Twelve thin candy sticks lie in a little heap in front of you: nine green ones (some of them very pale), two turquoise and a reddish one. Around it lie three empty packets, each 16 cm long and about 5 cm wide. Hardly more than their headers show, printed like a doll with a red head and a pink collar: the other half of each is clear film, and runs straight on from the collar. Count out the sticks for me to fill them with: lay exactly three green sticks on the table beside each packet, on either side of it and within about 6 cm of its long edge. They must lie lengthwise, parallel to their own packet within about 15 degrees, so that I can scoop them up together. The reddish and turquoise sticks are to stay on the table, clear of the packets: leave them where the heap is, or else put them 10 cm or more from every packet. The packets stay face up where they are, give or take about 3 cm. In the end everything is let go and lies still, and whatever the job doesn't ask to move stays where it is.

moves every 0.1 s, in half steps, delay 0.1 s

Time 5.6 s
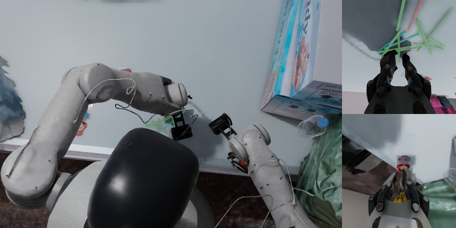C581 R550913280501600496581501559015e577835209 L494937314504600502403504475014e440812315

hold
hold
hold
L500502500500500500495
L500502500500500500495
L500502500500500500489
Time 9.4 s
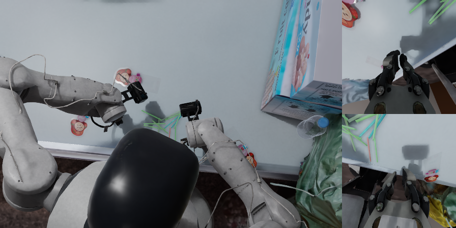C581 R515920288499600496598502519015e561844227 L448927314497600503555504417000e385811315

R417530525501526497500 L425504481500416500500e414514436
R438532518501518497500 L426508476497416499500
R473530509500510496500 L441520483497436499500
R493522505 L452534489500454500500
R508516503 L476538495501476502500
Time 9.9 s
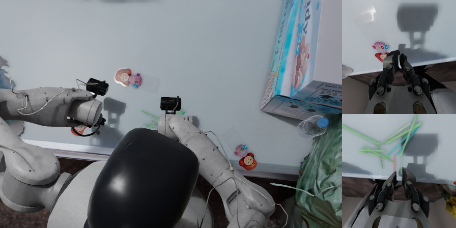C581 R497927292497600496600503500015e547848235 L429930312497600500595503470000e367814302

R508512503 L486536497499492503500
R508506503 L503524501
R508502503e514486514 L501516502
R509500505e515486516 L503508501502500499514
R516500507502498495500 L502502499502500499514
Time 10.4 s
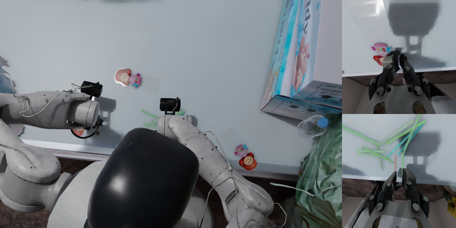C581 R496929292497600496600503500015e546848235 L426936311496600499597504476001e367817300

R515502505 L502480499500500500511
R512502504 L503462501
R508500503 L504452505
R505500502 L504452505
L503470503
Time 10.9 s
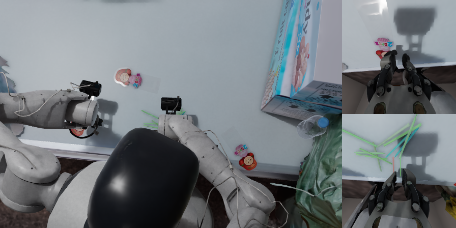C581 R498929292499600496600501500015e547847236 L425929311495600499597505476013e365814300

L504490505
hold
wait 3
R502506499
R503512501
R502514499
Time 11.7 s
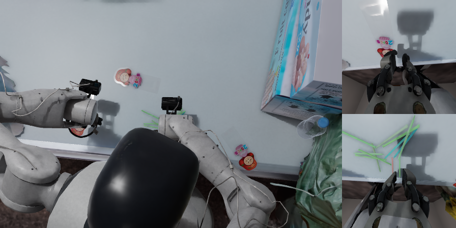C581 R498930293499600497600501500015e547847236 L426927311496600500597504476013e364812300

R497514499
R496514500
R496514500
R496508500
R495504498
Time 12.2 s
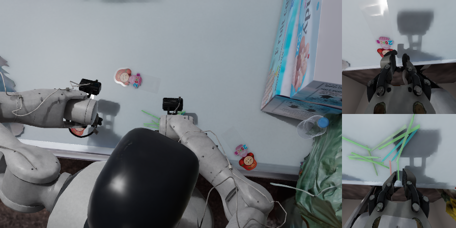C581 R499933293499600497600501500015e546848236 L426927311496600500597504476013e364812300

R496504500
R496506500
R496506500
R500500500
R500500500
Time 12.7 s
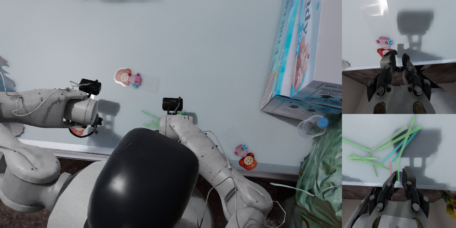C581 R499934293499600497600501500015e545848236 L426927311496600500597504476013e364812300

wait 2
R500502500500500500494
R500502500500500500494
R499502498500500500488
R497502499500500500492
hold
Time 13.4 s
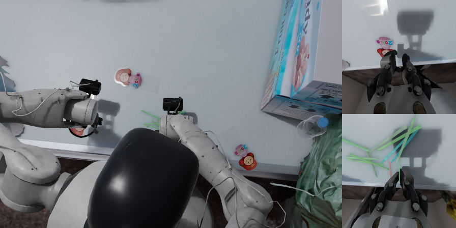C581 R499934293499600497600501500002e545848236 L426927311496600500597504476013e364812300

hold
hold
R500488500
R500474500
R501454502
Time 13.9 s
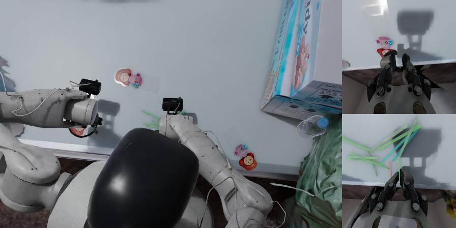C581 R499933293499600496600501500002e546848236 L426927311496600500597504476013e364812300

R502442504
R500462504
R500486504
hold
hold
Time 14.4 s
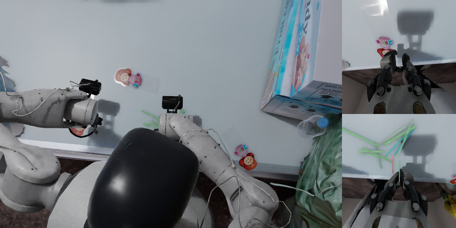C581 R499925293499600497600501500002e550846237 L426927311496600500597504476013e365812300

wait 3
R511500500500498500499 L504500500500504500500
R519498499499496498499 L509500501500510500500
R557498496500486496499 L529500503500532500500
R587498495500476496499 L546500507500552500500
R623500494501472493499 L565498512502566499500
R633498494501468493499 L570500513502574499500
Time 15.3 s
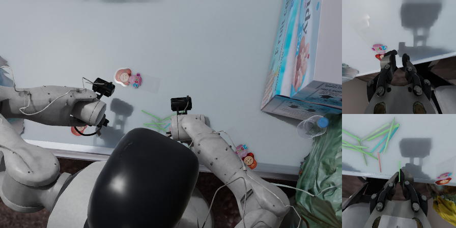C581 R512925292502600497599498513002e558843234 L434927312496600500587504450013e371813305

R641498492501466491499e581450471 L576500512500578500500
R641498492503466492499e575446472 L573500516501578502500
R640500495503466492499 L574498518503578501500e570508530
R637504492503468490499 L571500516502578499500e565510523
R608516495503476492499 L574500513500576500500
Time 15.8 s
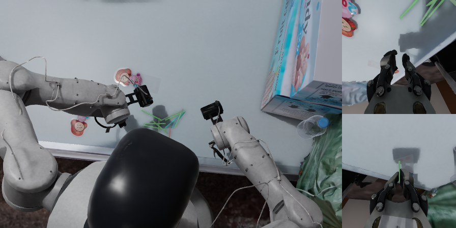C581 R546925291509600501589492544002e575832226 L455927313498600503533503405013e389814315

R584528494502484495499 L573500516503576501500
R543532495499492498499 L573500516502576499500
R520532496 L569502515502574499500
R500524500 L555508514502558499500
R497520497 L541512509503542501500e542510498
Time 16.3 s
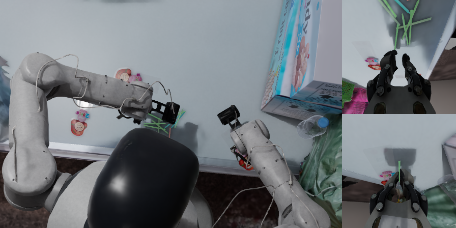C581 R560931290512599503584488553002e578830223 L474927313501600503466503406013e407814320

R497510499500498500514 L517516506503520501500e521514494
R497502499500498500513 L506518498500506500500
R496482500501500502510 L499516498
R496464500 L497516497
R499454503 L497512497
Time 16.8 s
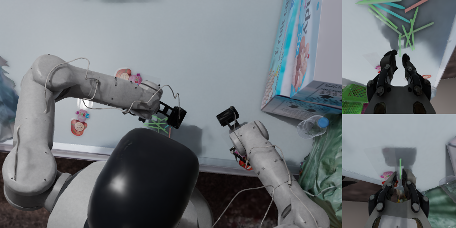C581 R560930289512599503584489553014e578830223 L479930314501600504453504412013e412816320

R500452504 L497506497
R500472504 L497502497
R500490504e498504494 L497502497
L497502497
R495502498 L497502499
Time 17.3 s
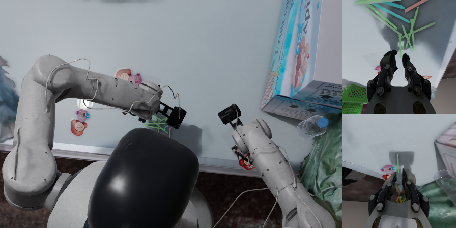C581 R560923290512599503584488553014e580827221 L478931313501600504453504412013e413817319

R496502500
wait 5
L499506498
L499510498
L501514497
L504508498
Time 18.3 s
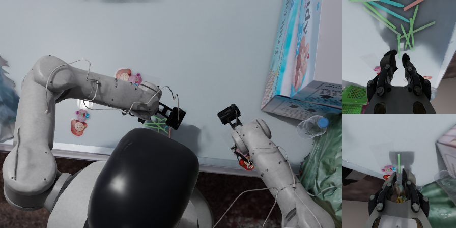C581 R560923290511599503584489553014e580828221 L478932313501600504453504412013e413817319

L501508497500498500500
L502510499
L502512499
L502508499
L502506499
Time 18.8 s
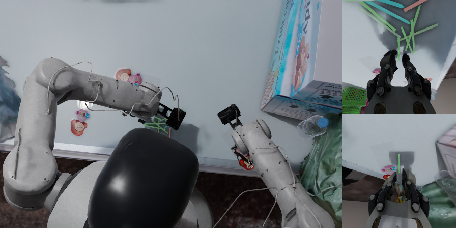C581 R560923290511599503584489553014e580828221 L478934313501600504454504412013e414819318

L502508499
L502510499
L502510499
L502508499
L502506499
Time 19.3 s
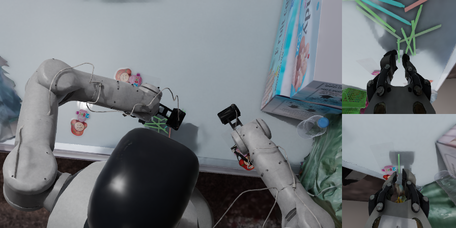C581 R560923290511599503584489553014e580828221 L478936313501600504454504411013e414820318

L502506499
L502506499
L500500500
L500500500
hold
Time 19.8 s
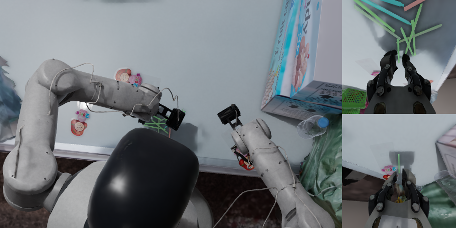C581 R560923290511599503584489553014e580828221 L478937313501600504454504412013e414820317

hold
L500500500500500500495
L501502502500500500495
L500502500500500500489
L500500500500500500492
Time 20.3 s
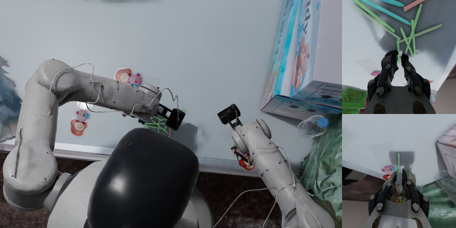C581 R560923290511599503584489553014e580828221 L478937313501600504454504412005e414820317

hold
hold
hold
L500488500
L500474500
L502454504
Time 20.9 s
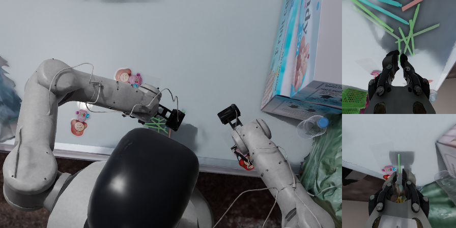C581 R560923290511599503584489553014e580828221 L477936312501600504453504412002e414819318

L504442505
L506462504
L506486504
L501498502
hold
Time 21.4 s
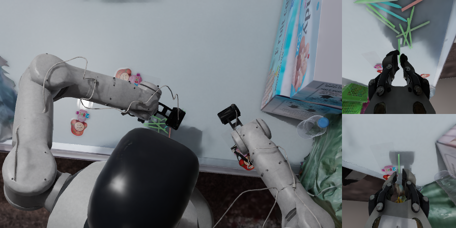C581 R560923290511599503584489553014e580828221 L478928312501600504453504412002e411815320

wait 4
L496498502500494500499
L492498501500490500499
R492500501 L471498497500470500499
R484500502500498500500 L452500494500450500499
R450500509501492502500 L433502490498434501499
R420500515500490506500 L428502488498426501499
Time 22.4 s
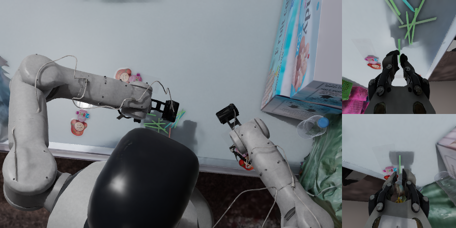C581 R557923291511599503584489554014e579829222 L471927314500600505480505402002e403816319

R388500522501486508500 L424502488498424501499
R378500524501484508500 L426502487497424499499e416514463
R370500525501484508500 L426502489497424499499e416512458
R374500525501484508500 L426502487497422499499
R376500524501484508500 L426502489500422500499
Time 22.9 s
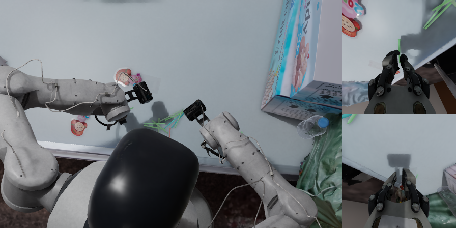C581 R529923297504600506577493564014e570834232 L451927315497600503549504413002e383817311

R376500524501484508500 L426502489498424501499
R374500525501484508500 L428504488498426501499
R376502524500484506500 L428508492500426500499
R378502524499484507500 L442520491500444500499e456510449
R380504523499484507500 L454532493498460501499e474518457
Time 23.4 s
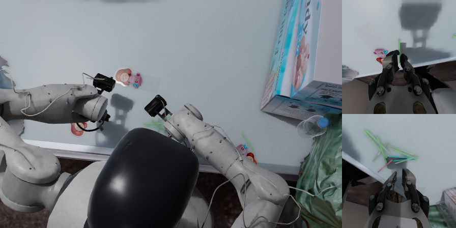C581 R498923303496600507567498574014e554839243 L432928316496600501593504463002e369817301

R406508519500488506500 L477536490498476501499
R430512513500492504500 L487536494501490502499
R468518506 L500526496
R487516501 L499520498
R501516497 L499510498500500500514
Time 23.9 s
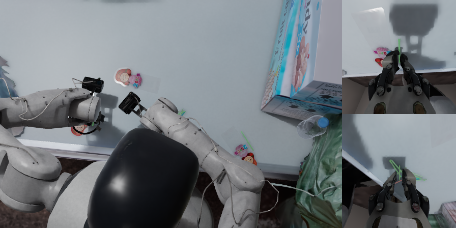C581 R480926307491599506562501579014e540840250 L427935315496600500597504477002e366821296

R502514499 L498504496500502500513
R500510500 L499482498500502500509
R502504499 L499464498
L500454500
L503452501
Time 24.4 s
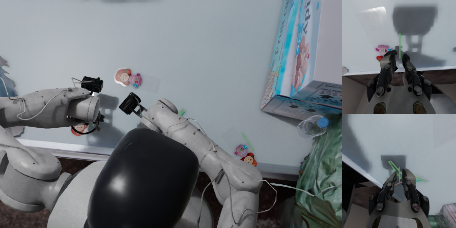C581 R480928307491599506562501579014e539841250 L426932314495600500597505476014e365819296

L503472501
L503490501
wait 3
R502506499
R501510497
R501512497
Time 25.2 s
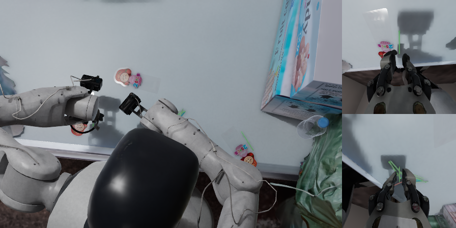C581 R480928307491599506561501579014e539841250 L427926315496600500597504476014e363816296

R499512498
R500512500
R498510501
R498508501
R497506499
